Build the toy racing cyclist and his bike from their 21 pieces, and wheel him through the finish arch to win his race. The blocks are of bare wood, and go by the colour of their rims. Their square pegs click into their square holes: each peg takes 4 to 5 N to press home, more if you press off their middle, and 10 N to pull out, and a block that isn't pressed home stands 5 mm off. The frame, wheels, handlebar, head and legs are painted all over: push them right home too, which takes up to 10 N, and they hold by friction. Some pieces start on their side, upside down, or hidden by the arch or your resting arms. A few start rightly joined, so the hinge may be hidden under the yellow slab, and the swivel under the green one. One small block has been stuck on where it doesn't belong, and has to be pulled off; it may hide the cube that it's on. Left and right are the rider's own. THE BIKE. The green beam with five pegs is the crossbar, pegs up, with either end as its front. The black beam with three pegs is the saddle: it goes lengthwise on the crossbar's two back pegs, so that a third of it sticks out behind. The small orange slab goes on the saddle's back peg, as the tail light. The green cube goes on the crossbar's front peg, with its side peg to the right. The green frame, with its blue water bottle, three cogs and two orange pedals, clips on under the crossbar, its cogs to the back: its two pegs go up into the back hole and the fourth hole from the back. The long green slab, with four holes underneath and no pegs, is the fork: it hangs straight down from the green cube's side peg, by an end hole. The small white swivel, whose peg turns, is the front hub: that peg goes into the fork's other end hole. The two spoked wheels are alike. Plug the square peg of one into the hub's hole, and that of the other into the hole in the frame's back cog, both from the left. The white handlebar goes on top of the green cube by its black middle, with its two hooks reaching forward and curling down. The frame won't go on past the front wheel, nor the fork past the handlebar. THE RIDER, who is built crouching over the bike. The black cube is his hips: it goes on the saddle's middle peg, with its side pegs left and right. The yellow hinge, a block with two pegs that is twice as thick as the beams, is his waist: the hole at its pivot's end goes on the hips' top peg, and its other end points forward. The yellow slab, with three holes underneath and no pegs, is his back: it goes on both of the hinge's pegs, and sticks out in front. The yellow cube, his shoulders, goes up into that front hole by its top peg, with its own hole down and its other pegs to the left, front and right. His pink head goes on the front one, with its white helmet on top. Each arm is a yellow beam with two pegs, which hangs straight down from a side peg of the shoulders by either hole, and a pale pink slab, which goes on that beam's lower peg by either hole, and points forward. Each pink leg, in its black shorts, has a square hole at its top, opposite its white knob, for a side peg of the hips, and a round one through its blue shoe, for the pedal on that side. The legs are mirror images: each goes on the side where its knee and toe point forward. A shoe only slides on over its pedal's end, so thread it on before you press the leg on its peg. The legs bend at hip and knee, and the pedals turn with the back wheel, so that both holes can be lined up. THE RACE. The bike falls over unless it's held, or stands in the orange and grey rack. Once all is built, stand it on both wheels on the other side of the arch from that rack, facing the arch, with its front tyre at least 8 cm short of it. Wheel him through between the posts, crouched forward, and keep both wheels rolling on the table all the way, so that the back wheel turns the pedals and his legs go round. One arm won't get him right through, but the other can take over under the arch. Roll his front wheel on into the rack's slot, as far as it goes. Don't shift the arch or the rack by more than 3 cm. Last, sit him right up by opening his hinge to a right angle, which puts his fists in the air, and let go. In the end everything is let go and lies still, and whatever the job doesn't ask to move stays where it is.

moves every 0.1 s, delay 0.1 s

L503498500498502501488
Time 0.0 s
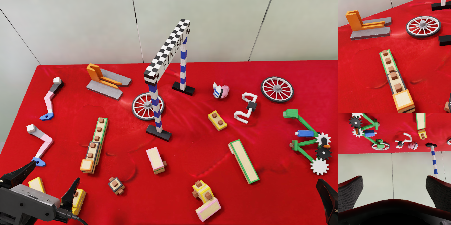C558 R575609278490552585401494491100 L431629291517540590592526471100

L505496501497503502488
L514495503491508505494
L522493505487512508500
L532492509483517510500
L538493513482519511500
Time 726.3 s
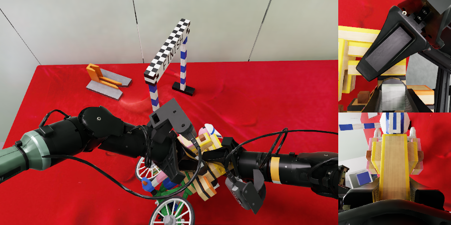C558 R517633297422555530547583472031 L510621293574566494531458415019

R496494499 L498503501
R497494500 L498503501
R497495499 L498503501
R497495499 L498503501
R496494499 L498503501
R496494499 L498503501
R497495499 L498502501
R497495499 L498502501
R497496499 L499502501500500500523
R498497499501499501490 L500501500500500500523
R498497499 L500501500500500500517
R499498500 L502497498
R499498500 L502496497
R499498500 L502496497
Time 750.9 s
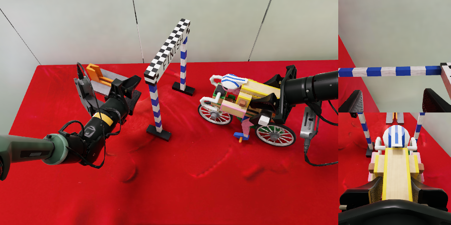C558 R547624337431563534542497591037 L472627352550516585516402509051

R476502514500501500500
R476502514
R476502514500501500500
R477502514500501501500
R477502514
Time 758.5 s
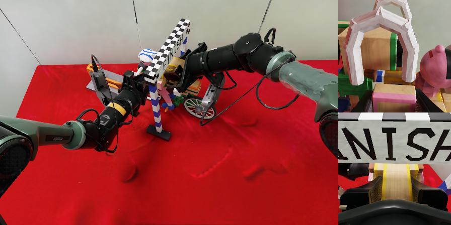C558 R495625361426556536542498591037 L480630360554515583509401513032

L499499500500500500495
L498499501500499500509
L498499501
L498499501
hold
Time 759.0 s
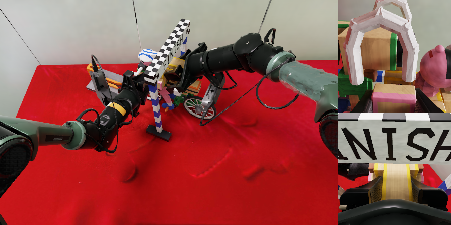C558 R495625361426556536542498591037 L480630360554515583509401513032

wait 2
R500500500500500500531 L500499500
R499499500500501500531 L501499500
R503497499500501500517
R506495497
R514489492 L499500501
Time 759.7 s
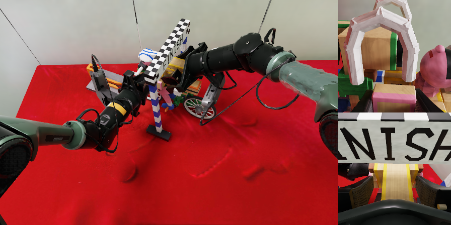C558 R495625361426556536542498590067 L480630360553516583509401513032

R522481489 L498500501
R529474487 L495500503
R532472484 L492500504
R530473482 L488500506
R528475482 L484500508
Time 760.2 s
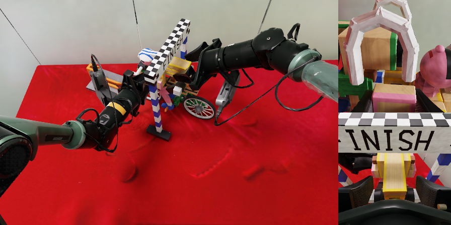C558 R505618358427556538544497590067 L479630361553516583509401513032

R521481485 L480500510501500500500
R515486488 L478500511
R508492491 L477500511
R504495493 L477500511
R502496495 L477501512
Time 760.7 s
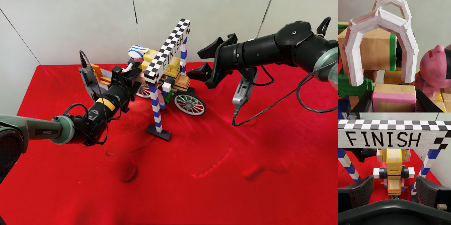C558 R512612354426556538543496590067 L471630364553516583509401513032

R501496495 L476500512
R501496496 L477501512
R501496496 L477500512
R501496496 L478500511
R501496496 L478501511500502499500
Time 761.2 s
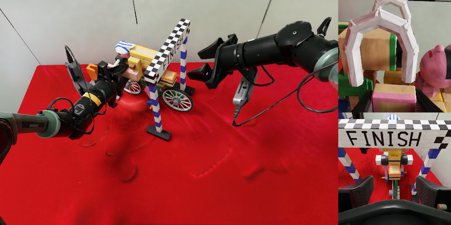C558 R512613354426556538543497590067 L460630369553515583509401512032

R501496496 L480501510
R501497496 L481501509
R501498497 L486501507
L489501505
L492501504
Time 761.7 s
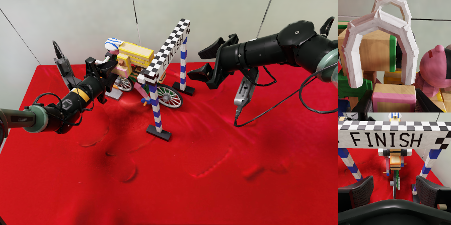C558 R512612353426556537543497590067 L453630373554515583509401512032

L494501503
L496501502
L498501501
L498501501
L498501501
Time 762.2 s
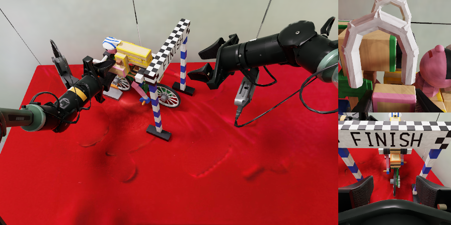C558 R512612353426556537543497590067 L452630373554515583509401512032

L498501501
L498501501
L498501501
hold
hold
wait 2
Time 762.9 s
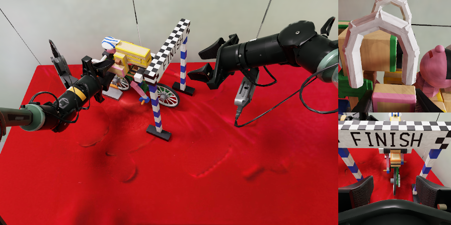C558 R512612353426556537543497590067 L452630373554515583508401512032

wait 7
L500500500
L499500501
L496500502
L494499504
L490500505
L487500506
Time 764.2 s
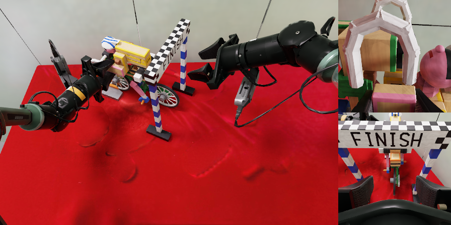C558 R512612353426556537543497590067 L451630374555515582508401512032

L484499507
L484499507
L485500507
L486500507
L486500507
